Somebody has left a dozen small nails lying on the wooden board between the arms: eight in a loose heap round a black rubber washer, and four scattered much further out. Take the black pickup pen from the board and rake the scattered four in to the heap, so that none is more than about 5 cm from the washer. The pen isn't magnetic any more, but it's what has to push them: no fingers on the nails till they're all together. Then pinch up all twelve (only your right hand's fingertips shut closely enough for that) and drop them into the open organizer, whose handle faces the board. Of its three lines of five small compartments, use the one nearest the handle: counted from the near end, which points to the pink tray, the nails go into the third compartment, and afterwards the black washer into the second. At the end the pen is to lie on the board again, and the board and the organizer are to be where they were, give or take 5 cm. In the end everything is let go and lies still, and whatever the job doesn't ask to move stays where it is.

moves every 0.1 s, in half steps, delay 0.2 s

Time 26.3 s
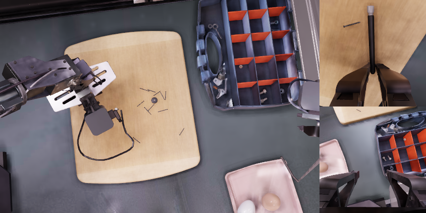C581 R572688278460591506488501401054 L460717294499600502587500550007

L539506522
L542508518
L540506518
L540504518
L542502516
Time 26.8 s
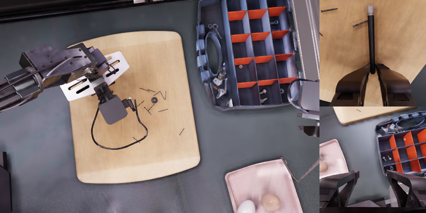C581 R572688278460591506488501401054 L468717300500600502587499550007

L540500514
L535496509502500502493
L531494507
L526494502
L522496499
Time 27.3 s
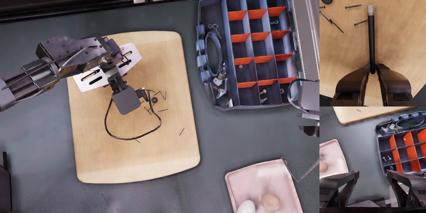C581 R572688278460591506488501401054 L473717304498600502586500551007

L524494502
L528494504
L528494504
L526492502
L522492499
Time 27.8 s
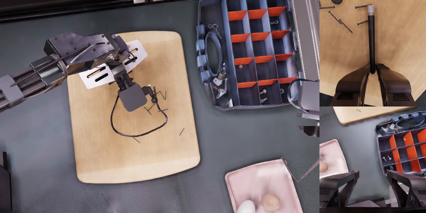C581 R572688278460591506488501401054 L476717305498600502586501551007

L517490496
L515492496
L515494496
L500500500500500500493
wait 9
L496480497500486500493
L493460493502472500493
L491460466502466498493
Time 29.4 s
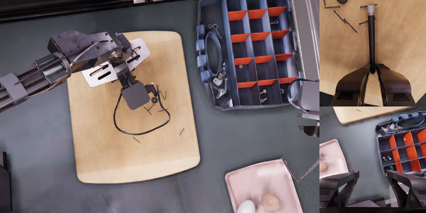C581 R572688278460591506488501401054 L476717306497600502585502553007

L489462440505468497493
L495472437505478497493
L496480431503480496493
L491482426503476496493
L492484420503476496493
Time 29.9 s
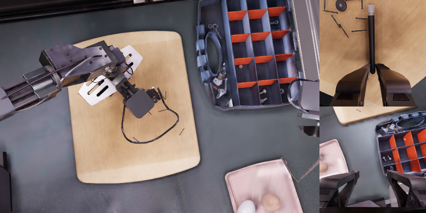C581 R572688278460591506488501401054 L473714295495600502569502572007

L492484418503478496493
L490488416503476496493
L491486422503476496493
L496488447503486496493
L497492455502490498493
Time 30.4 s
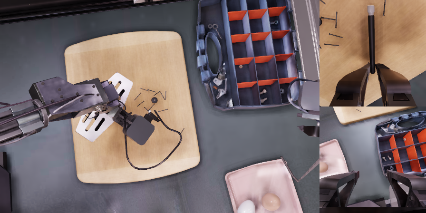C581 R572688278460591506488501401054 L470712278495600502552501585007

L496498461502488498493
L496498459503488496493
L497498463503492496493
L499494478
L500500490
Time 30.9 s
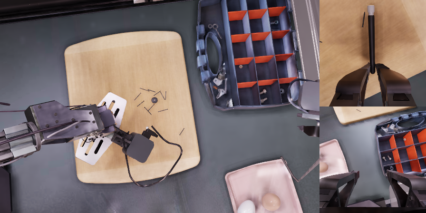C581 R572688278460591506488501401054 L469713269496600503544500590007

L501506496
L503510496
L503512496
L501516496
L501518496
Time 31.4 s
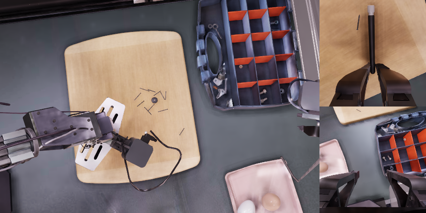C581 R572688278460591506488501401054 L469715268497600503544499590007

L501512496
L499508496
hold
hold
hold
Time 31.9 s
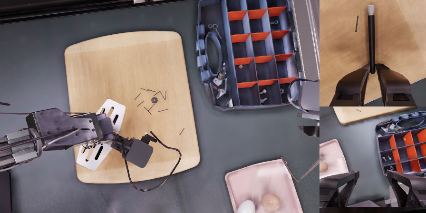C581 R572688278460591506488501401054 L469717268497600503544499590007

hold
L506500511
L512502526
L518504539
L518500545
L517502549
L517500549
L517502549500498502493
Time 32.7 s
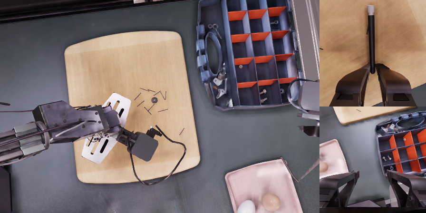C581 R572688278460591506488501401054 L472717273497600503545499590007

L515502549
L513498546
L510494544
L509496538
L506500527
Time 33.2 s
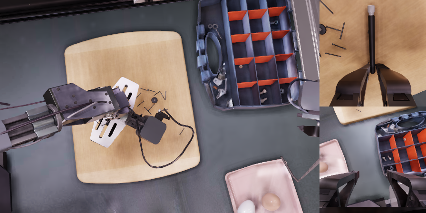C581 R572688278460591506488501401054 L476717281496600503544499590007

L509500524
L506500525
L508502527
L506500529
L506496529
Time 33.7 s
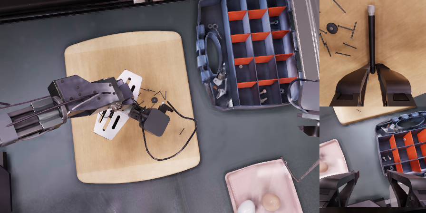C581 R572688278460591506488501401054 L478717284496600503544499590007

L502494525
L499494518
L500496516
L500496514
L500496514
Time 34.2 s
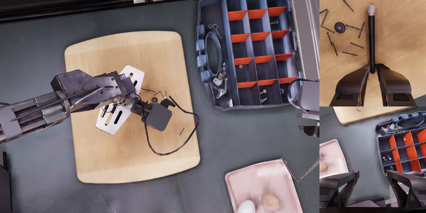C581 R572688278460591506488501401054 L478717286495600503544500590007

L500500500
L500500500
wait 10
L499480496500484502493
L497462493500468502493
L501446490500460500493
L512436490503458496493
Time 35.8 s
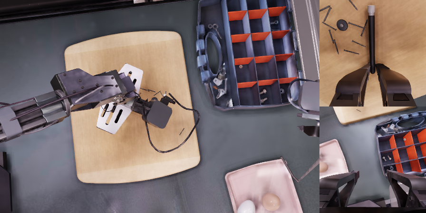C581 R572688278460591506488501401054 L477716286493600501535501594007

L532448474503458494493
L549466455503460496493
L561476442503460496493
L562484438500460498493
L560490440500460498493
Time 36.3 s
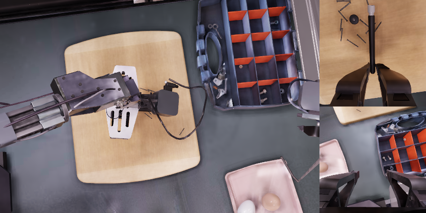C581 R572688278460591506488501401054 L482709280493600501500499600007

L557492442500460498493
L559490442500460498493
L560490440500460498493
L558490440500460498493
L558490440500460498493
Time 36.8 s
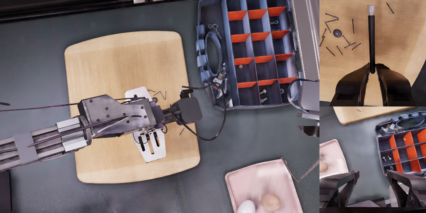C581 R572688278460591506488501401054 L493709268493600498465499594007

L555490442500460498493
L552492449500462498493
L538492463500476498493
L523504479501492496493
L516514488
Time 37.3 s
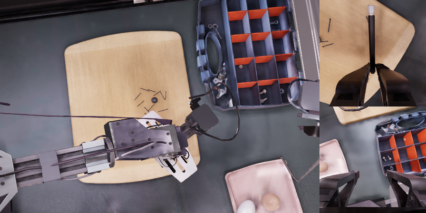C581 R572688278460591506488501401054 L502710257493600496438499578007

L514518490
L507520491
L503516490
L501516492
L501514494
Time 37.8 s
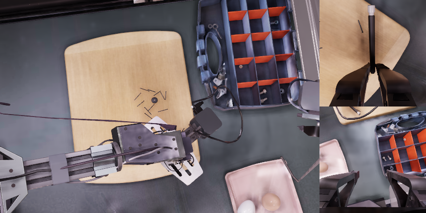C581 R572688278460591506488501401054 L504714257495600496437499578007

L501514492
L501512492
L501508492
L501502492
L501502492
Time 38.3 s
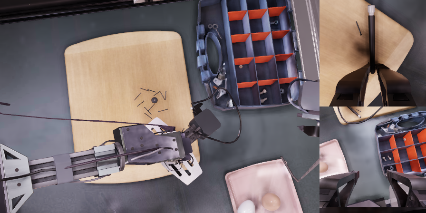C581 R572688278460591506488501401054 L504717257495600497437499578007

L501500492
L501502492
L501500492
L501500492
L501500492
L501502492
L501500492
L499502492
L499502492
L501500492
L501500492
L501500492
L499502492
L491502503
L482498515
L474496524
L467498531
L466498537
L466498539499498504493
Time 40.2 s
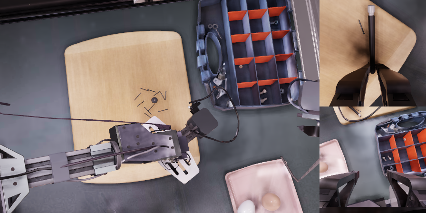C581 R572688278460591506488501401054 L502717258496600496438500579007

L467498542
L464498541
L473498528
L476498525
L476496523
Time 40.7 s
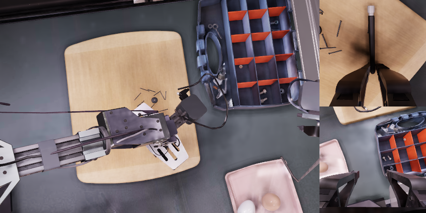C581 R572688278460591506488501401054 L496717265495600496437500578007

L476494525
L483494522
L485496516
L485494516
L483496520
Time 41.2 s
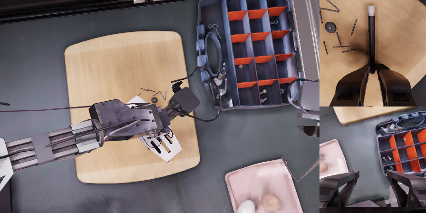C581 R572688278460591506488501401054 L494717268494600496438500578007

L481498519
L483500520
L485500516
L490500513
L490498511
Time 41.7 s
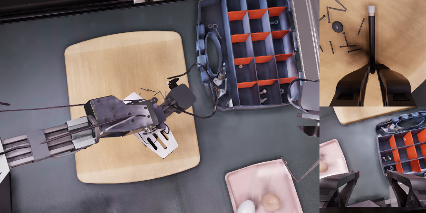C581 R572688278460591506488501401054 L492717270495600495438500578007

L490500511
L500500500500500500493
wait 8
L502480498500498500493
L503462496500496500493
L485460520502496500493
L471464544503496496493
L469474546
L460482549501496496493
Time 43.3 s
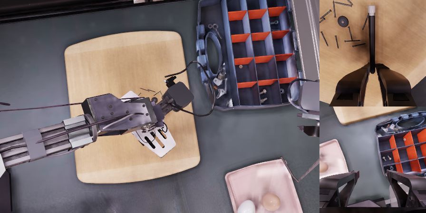C581 R572687278460591506488501401054 L489714272493600495436499577007

L454486550502498498493
L452488551
L449488557502496498493
L449488555
L452488553
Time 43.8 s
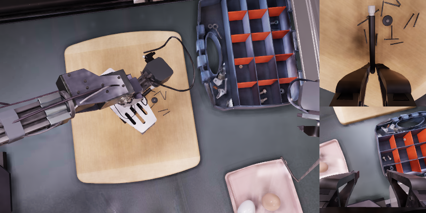C581 R572687278460591506488501401054 L478713284492600495434499575007

L471490534
L478494527502498498493
L478496523
L480498523
L482498524
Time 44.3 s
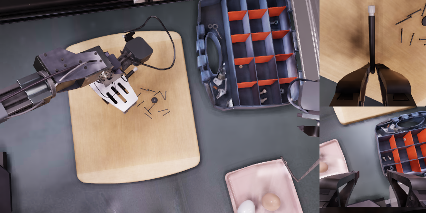C581 R572687278460591506488501401054 L469713293492600495432498573007

L492494513
L497500504
L502506498
L504510499
L504512499
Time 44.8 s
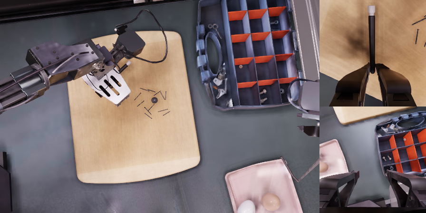C581 R572687278460591506488501401054 L466714296492600495432498573007

L500516498
L501520496
L501514496
L501508496
L502504498
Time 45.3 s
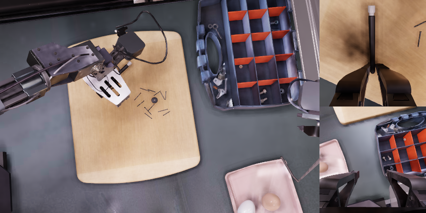C581 R572687278460591506488501401054 L466717296493600496432498573007

L501504496
L501504496
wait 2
R470496496497496504500 L500502498498500500515
R440490493495490505500 L500500500500500500515
R422484492495486507500 L500500500500500500511
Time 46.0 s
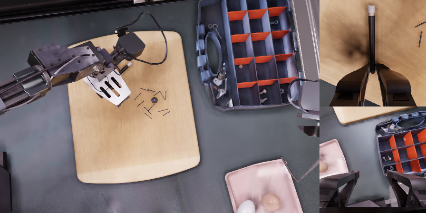C581 R571688278460591505488500401054 L467717296493600496432499573009

R416484492495486509500
R412486493496486512500
R410488493496486512500
R410492493496488512500 L500488500
R410494493496488512500 L500476500
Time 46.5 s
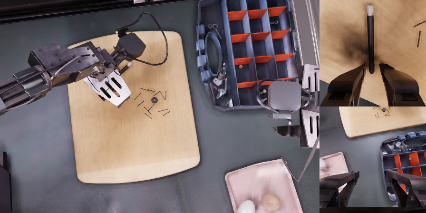C581 R554687277456590498498496400054 L467717296493600496432499574020

R412496493498488512500 L500466500502500498500
R412500495498490512500 L501454504503500494500
R412502495498490512500 L497446506505498493500
R413504497498492512500 L493448503505498493500
R415510499500494512500 L472454496505498495500
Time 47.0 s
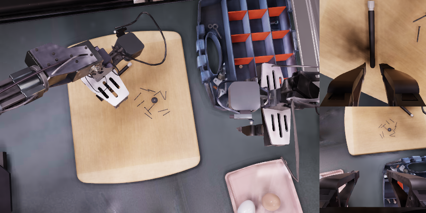C581 R535689277451587492506495400054 L466713295493600495433499574020

R415512497502494512500 L455458493503498494500
R417514498502494512500 L445460492
R419516500502494512500 L437460491503498494500
R419520502502494512500 L431460488505500495500
R421520502502496510500 L431462488505498495500
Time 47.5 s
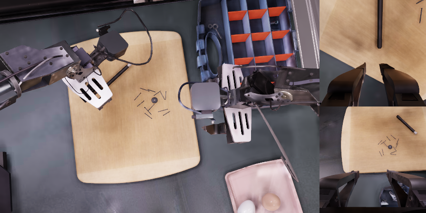C581 R518695278446584491511496401054 L456706293495600497432499574020

R425524503502498510500 L429464487
R427528503504496511500 L429466485
R433526504504496511500 L433470486
R449510500503498509500 L453476491502500498500
R470506498501500506500 L461482492
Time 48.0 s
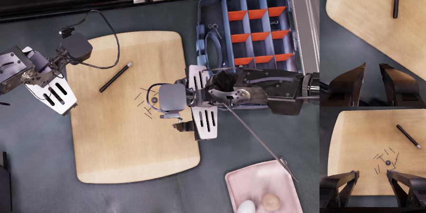C581 R503705280443582491513499401054 L440699290497600499432499574020

R480504497501498506500 L465484493
R484504498501498506500 L466484495500498498500
R486500498 L470486496
R488496498 L476488496
R490492500 L481490495
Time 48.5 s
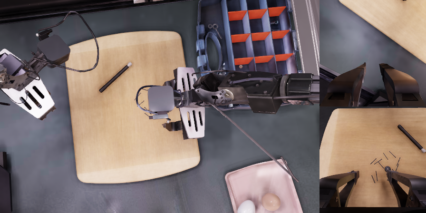C581 R500710281442581491514499401054 L433696288497600500432499574020

R488490500 L484492496500500498500
R490492500 L486492498
R488490500 L484492498
R490490500 L486492498
R492484499 L490494499
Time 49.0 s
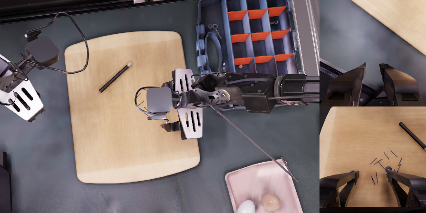C581 R499713281442581491514499401054 L429695287498600500433499574020

R492480499 L496496499
R492480499
R492480499
R492478499
R494482501
R494482501
R496484501
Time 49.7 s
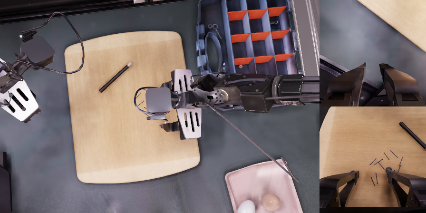C581 R499714281442581491514499401054 L428694287498600500433499574020

R496486501
R498492500
R500496498
hold
hold
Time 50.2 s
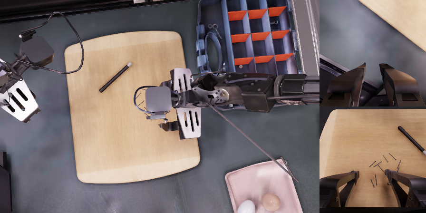C581 R498712281441580491514500401054 L428694287498600500432499574020

hold
hold
R495504505503484494472
R488504512507470491472
R485510518510460485483
R487518522511458483500
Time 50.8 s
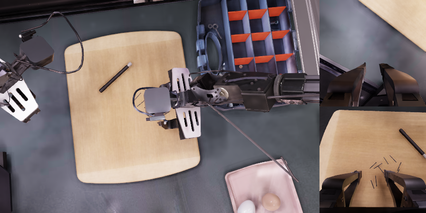C581 R497710281442581488523502403029 L428694287498600500432499574020

R487520522509458483500
R487520520509458483500
R485520520509460483500
R485520520509460483500
R487518518509458483500
